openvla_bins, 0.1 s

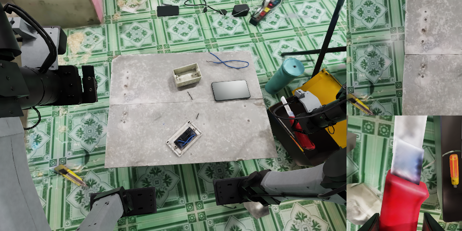R 442 37 658, -5 32 95, 93 -32 16, 35. L -220 -64 397, -9 -18 98, 99 -6 8, 98. Camera 668, 4 -29 -95

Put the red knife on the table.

120 128 125 128 128 127 0 128 128 128 128 128 128 255
